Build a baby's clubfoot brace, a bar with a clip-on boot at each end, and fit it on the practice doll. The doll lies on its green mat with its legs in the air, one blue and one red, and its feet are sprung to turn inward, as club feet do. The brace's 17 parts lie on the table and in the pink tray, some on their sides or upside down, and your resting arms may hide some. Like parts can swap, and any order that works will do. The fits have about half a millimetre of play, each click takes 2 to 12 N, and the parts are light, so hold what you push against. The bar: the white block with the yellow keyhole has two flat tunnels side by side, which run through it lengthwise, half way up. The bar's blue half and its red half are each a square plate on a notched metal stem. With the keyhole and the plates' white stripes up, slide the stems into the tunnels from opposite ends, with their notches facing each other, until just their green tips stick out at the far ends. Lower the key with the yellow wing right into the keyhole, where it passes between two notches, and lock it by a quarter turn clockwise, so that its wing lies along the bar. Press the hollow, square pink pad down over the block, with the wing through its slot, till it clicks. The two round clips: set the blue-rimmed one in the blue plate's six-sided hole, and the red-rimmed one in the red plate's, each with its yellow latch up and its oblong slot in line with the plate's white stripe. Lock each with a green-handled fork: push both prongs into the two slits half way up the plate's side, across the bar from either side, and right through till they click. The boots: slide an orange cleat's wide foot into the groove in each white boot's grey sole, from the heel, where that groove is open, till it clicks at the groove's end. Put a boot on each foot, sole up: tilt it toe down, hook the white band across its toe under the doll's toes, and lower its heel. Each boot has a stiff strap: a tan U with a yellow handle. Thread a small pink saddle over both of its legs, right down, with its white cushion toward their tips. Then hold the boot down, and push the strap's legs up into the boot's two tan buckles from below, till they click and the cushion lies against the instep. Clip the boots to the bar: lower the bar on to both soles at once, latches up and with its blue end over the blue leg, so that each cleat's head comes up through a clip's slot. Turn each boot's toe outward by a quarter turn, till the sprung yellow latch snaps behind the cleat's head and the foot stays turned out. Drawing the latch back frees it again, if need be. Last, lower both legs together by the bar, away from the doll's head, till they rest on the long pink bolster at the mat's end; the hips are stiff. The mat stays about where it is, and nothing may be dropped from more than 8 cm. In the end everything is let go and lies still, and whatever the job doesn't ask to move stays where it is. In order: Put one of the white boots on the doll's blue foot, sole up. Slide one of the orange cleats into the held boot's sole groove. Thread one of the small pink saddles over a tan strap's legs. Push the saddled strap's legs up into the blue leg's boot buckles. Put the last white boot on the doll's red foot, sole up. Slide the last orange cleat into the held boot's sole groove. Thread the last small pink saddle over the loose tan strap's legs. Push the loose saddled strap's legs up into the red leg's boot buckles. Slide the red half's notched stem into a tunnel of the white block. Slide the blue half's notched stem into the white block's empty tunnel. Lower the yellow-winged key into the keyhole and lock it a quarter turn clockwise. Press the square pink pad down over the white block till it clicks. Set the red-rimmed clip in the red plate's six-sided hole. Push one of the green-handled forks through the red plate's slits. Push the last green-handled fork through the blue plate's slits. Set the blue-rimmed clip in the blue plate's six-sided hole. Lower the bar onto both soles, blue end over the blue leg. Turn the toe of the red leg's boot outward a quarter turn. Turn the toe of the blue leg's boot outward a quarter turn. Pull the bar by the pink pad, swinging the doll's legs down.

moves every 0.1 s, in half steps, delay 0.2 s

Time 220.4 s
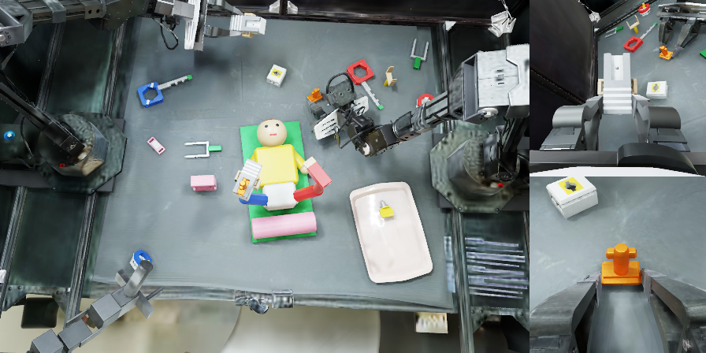C574 R533725367454546576585499552032 L489689392584552515485549414031

R506502500
R506502500
R506502500
R504502500
R506502500
R506502500
R504502500
R504502500
R506502500
R502502501501500498526
R500500500500500500526
R500500500500500500522
R500500496500498500505
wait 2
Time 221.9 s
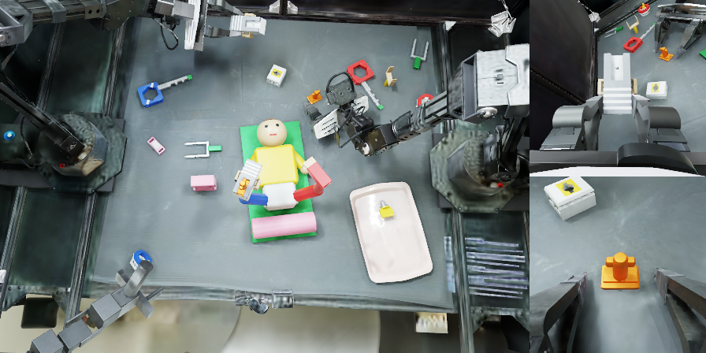C574 R533725368454545577586499551056 L489689392584552515485549414031

R511486477
R524472456
R521446452493486497500
R513426462484474496500
R505426483483468493500
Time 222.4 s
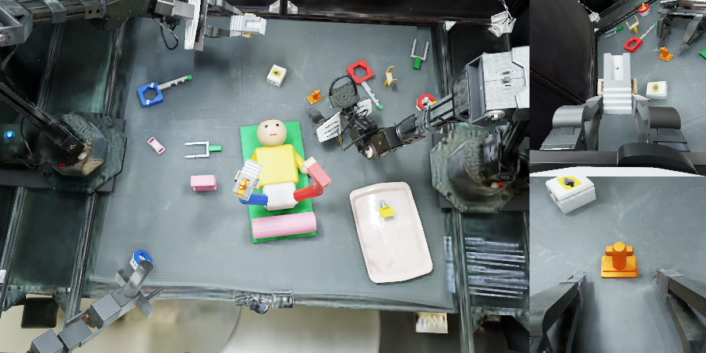C574 R535723363454547575585499553057 L489689392584552515485549414031

R503438493486468492500
R495454492489466489500
R490466492492464488500
R488472493494462487500
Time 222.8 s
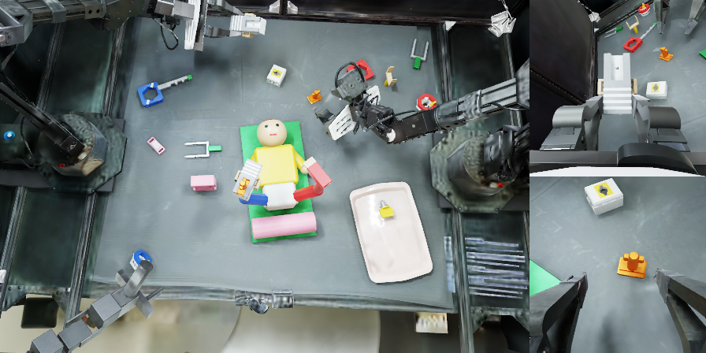C574 R535712359444556561573500568057 L489689392584552515485549414031

R482472497496462488500
R479470498500462489500
R478470500502462490500
R480470501502462490500
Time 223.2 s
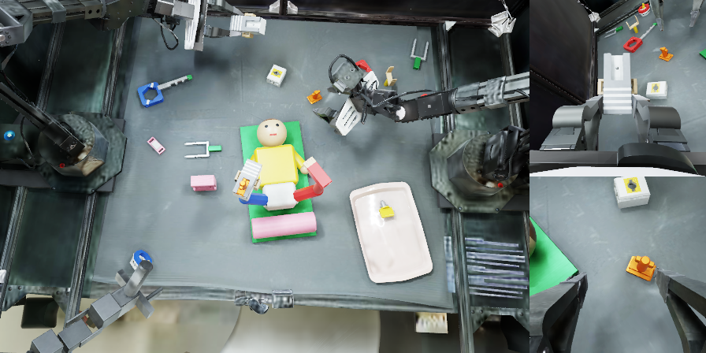C574 R534710357438565544555496584057 L489689392584552515485549414031

R483470504504462491500
R489472506504464491500
R491472507504462491500
R493472508503462493500
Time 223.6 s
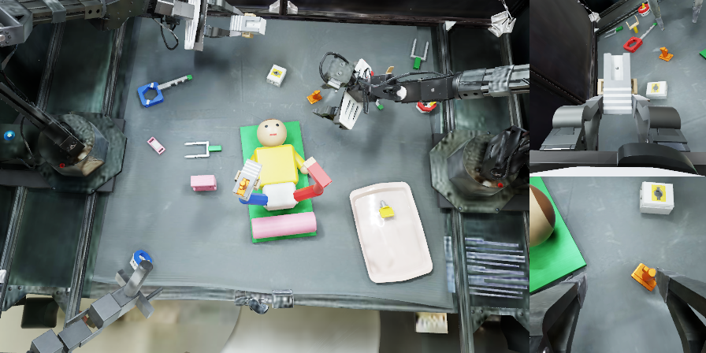C574 R532708356436571529532491594057 L489689392584552515485549414031

R496472511501464492500
R499474513501466492500
R503480514502464490500
R504488517502462490500
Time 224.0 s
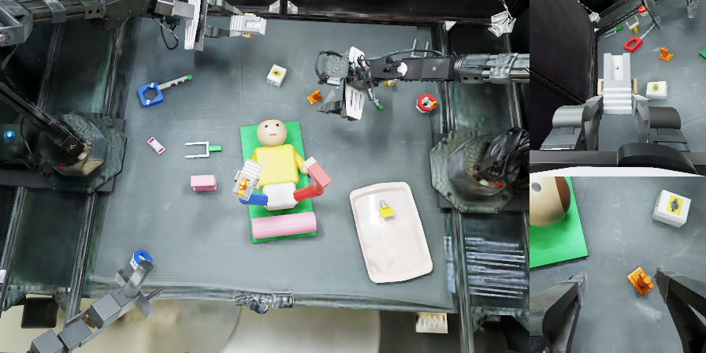C574 R532705357436576514507487599057 L489689392584552515485549414031

R507494520500462489500
R508502524498464489500
R507508526496464488500
R507518531492468488500
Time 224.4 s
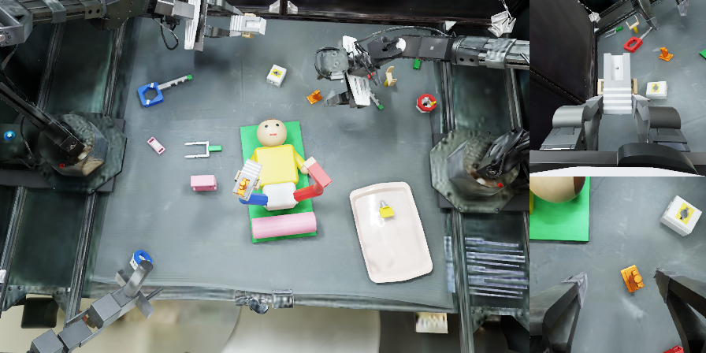C574 R534704359441581500482487597057 L489689392584552515485549414031

R505522530491472490500
R504520529493478491500
R504516523494484493500
R502510518494486498500
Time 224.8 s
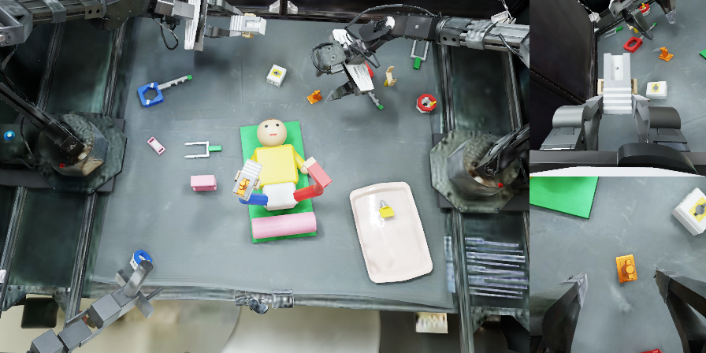C574 R536709364450585486462493592057 L489689392584552515485549414031

R502506516496490499500
R502504518496492499500
R500504515496492499500
R500504515496492499500
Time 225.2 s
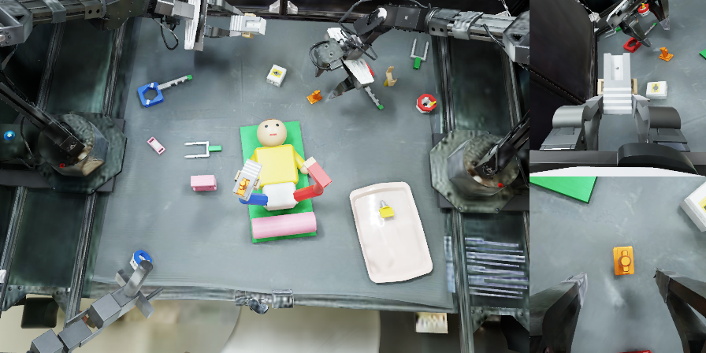C574 R537713366455587479454498589057 L489689392584552515485549414031

R500502515496492500500
R500498511
R498494510
R496492505
